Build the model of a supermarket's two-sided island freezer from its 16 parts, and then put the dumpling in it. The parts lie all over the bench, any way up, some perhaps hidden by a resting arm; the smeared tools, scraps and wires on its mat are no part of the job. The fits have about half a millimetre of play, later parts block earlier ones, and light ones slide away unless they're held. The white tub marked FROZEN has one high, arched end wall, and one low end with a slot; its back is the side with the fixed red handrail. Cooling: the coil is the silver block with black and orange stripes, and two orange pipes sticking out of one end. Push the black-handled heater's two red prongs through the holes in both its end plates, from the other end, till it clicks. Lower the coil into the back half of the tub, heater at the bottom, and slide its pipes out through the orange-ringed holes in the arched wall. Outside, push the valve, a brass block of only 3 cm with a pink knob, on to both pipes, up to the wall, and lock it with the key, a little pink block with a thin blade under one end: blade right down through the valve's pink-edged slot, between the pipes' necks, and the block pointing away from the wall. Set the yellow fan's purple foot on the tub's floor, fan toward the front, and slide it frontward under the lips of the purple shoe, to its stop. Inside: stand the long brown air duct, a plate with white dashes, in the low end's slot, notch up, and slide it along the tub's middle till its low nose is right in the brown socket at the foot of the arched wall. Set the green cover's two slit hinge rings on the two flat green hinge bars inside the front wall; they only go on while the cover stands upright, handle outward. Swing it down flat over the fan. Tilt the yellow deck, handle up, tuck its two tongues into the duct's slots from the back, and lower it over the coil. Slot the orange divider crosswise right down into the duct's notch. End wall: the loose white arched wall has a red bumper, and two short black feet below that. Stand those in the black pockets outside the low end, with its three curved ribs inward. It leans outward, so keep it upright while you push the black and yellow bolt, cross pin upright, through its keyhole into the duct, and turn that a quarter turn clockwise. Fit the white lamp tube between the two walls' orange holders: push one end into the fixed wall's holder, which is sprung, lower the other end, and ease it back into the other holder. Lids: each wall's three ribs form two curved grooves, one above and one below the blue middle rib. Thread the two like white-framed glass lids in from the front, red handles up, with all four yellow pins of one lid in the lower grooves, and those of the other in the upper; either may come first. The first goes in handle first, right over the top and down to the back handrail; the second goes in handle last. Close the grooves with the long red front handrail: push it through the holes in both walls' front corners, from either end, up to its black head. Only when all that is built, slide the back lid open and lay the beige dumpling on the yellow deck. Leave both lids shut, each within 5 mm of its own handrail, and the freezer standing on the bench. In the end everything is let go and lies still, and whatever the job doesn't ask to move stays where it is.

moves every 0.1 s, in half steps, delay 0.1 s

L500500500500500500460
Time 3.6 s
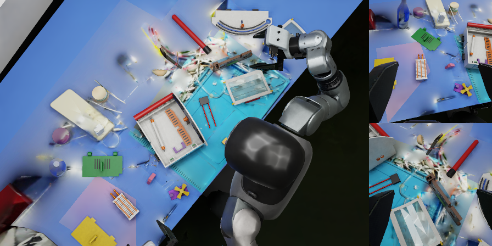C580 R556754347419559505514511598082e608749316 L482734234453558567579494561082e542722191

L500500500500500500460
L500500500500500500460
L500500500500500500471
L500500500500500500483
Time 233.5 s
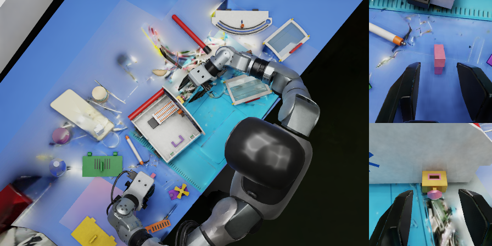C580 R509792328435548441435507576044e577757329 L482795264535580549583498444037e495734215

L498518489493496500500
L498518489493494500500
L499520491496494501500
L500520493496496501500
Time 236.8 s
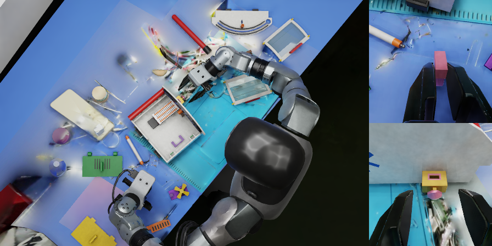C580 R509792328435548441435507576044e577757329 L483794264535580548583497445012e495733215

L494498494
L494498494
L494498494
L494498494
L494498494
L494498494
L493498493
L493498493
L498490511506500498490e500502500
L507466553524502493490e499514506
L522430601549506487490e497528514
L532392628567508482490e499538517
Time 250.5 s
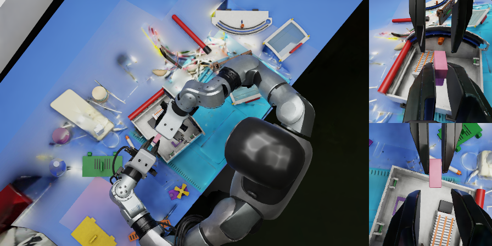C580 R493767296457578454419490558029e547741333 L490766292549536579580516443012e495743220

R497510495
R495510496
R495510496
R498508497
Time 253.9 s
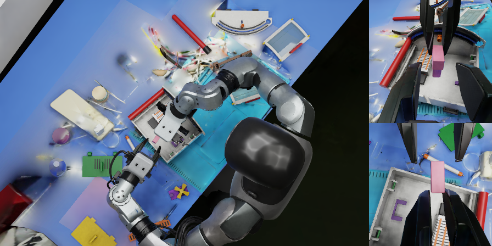C580 R492769295457578454419490558011e547742332 L488765288549537579581515443035e496742218

L491490487
L491492487
L494494492
L496496498
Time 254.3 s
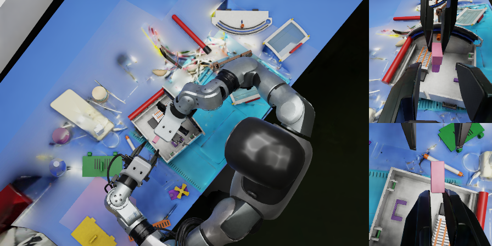C580 R492769295457578454419490558011e547742332 L487764286549536579581515443035e496741217

hold
hold
R503502505e502498503
R509504521501500494491e509488513
R518506538505500489491e517474525
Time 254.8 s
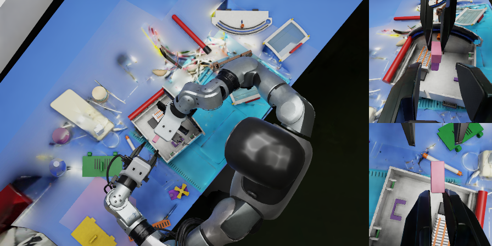C580 R492769295457578454419489558011e547742332 L487764286549536579581515443035e496741217

R532506555505502482491e525460534
R541502569506506479491e534448540
R548494576502510477491e543440539
R552486578497514478491e549436534
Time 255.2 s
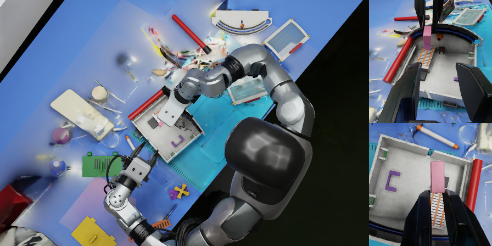C580 R496770307461583460421492561011e552735338 L487764286549536579581516443035e496741217

R555476576494518480491e555436528
R555468569492520484491e558438522
R550464558488520489491e555444514
R542464544486520493491e549452506
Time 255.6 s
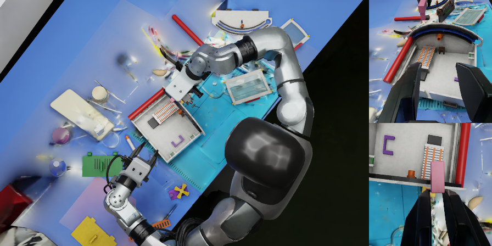C580 R506765324466588466429500571011e562723344 L487764286549536579581516443035e496741217

R530470531485518496491e537464502
R518478517489512498491e523478499
R508488504492506498491e512490499
R503494501
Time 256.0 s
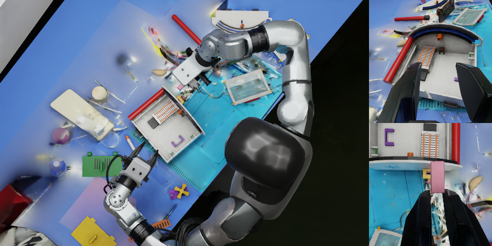C580 R511760330465587465436505577011e569716345 L487764286549536579581516443035e496741217

R500496500
R500494500
R501496502
R500496500
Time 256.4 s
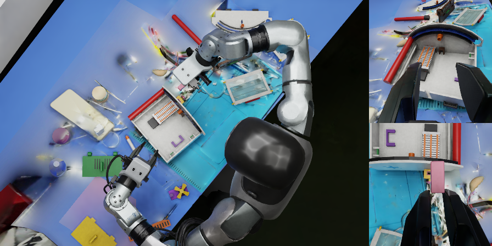C580 R511760329465587464436506577011e569716345 L487764286549536579581516443035e496741217

R501494502
R501496502
R501496502
R500496500
R500496500
R500496500
R500496500
R500496500
R498496501
R499508503
R500520500
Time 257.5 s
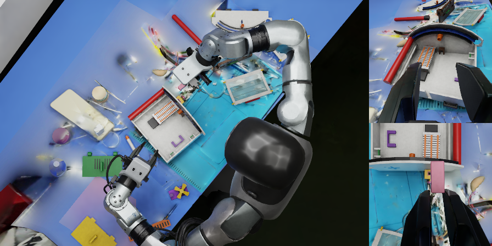C580 R511760329465586463436507577011e569716345 L487764286549536579581516443035e496741217

R500530500
R499534498
R499536498503498501491
R497532499
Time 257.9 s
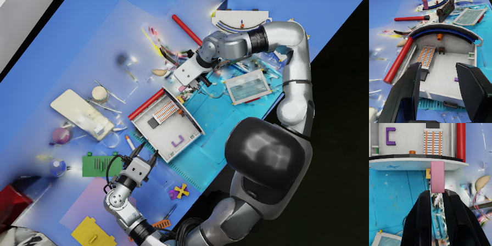C580 R512764329465586462437508577011e570718345 L487764286549536579581516443035e496741217

R498532501
R498534501
R499534503
R498530504
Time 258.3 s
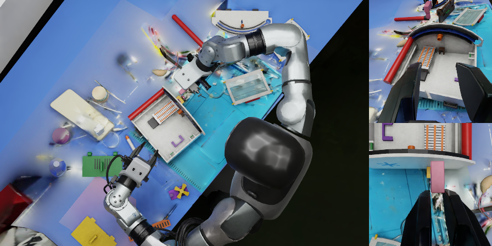C580 R512770329466586463437508577011e569721345 L487764286549536579581516443035e496741217

R498528504
R498526501
R498522501
R498520501
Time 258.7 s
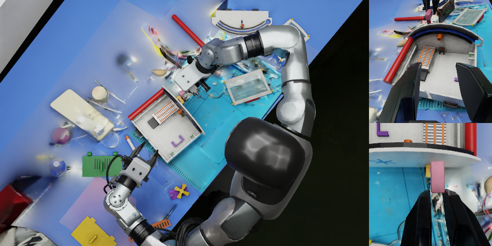C580 R512775329465586463437508577011e569723345 L487764286549536579581516443035e496741217

R498518501
R499518503
R498518501
R500516500
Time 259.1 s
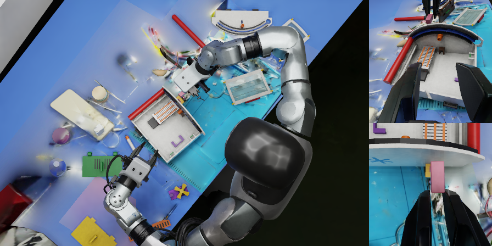C580 R512778329465586463437508577011e569725345 L487764286549536579581516443035e496741217

R500514500
R501514502
R500514500
R500514500
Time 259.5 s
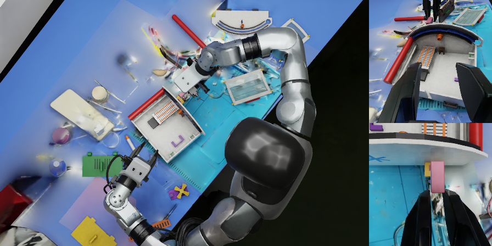C580 R512780329465586463437507577011e569726344 L487764286549536579581516443035e496741217

R500512500
R501512502500500500491
R500512500
R500512500
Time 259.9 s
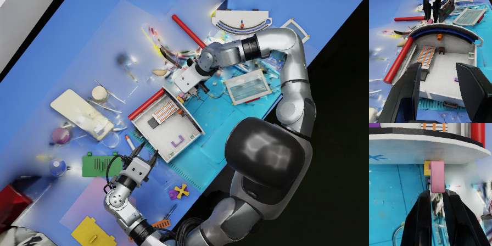C580 R512781329465586463437508577011e569727344 L487764286549536579581516443035e496741217

R500512500
R500512500
R500512500
R500512500
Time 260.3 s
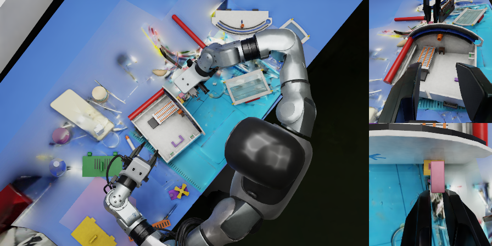C580 R512783329465586463437508578011e569728344 L487764286549536579581516443035e496741217

R500508500
R502506499
R502504499
R502504499
